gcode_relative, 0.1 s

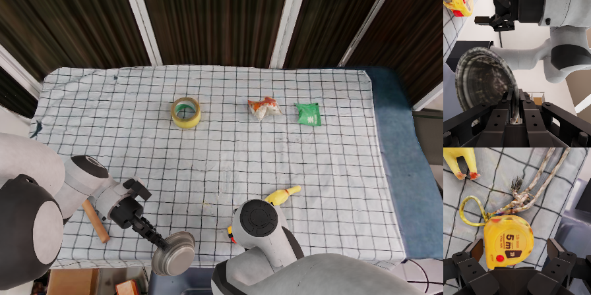R 314 -82 39, 1 1 -100, -93 -36 -1, 85. L 271 130 142, -58 -81 0, 0 0 100, 7. Camera 222 -25 866, 41 3 -91, 5 -100 -1

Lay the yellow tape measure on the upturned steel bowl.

T1 G91 G1 X0.0 Y0.0 Z0.0 A0.0 B0.0 C0.0 S84.9
T2 G91 G1 X0.0 Y0.0 Z0.0 A0.0 B0.0 C0.0 S0.0
